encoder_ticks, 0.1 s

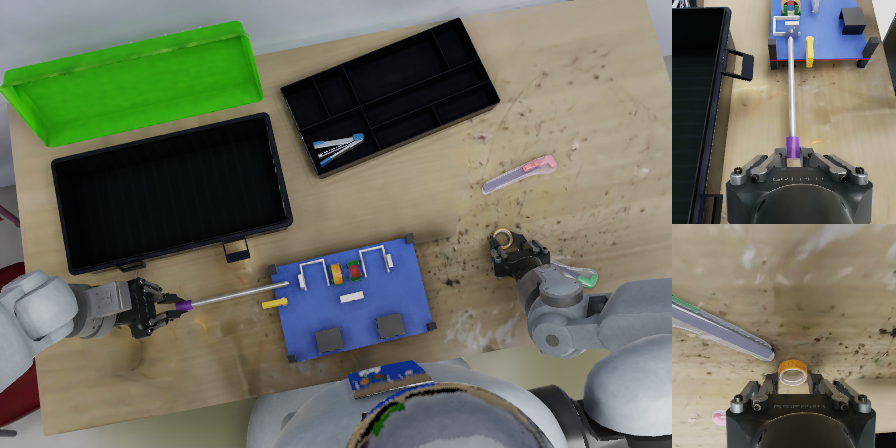R joints -39 22 -71 115 -102 -14 -50, 276 -287 12, 57 -1 -82, 2 100 0, 33. L joints -15 -16 109 -100 -29 -4 28, 274 270 46, 0 -50 -86, -100 0 0, 16. Camera 95 49 1343, 20 -4 -98, -21 -98 0
1606,2303,1235,3362,890,1885,1476,33,1876,1864,3294,911,1713,2002,2363,16

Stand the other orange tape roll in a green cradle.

1630,2255,1251,3449,918,1914,1450,0,1876,1864,3294,911,1713,2002,2363,0
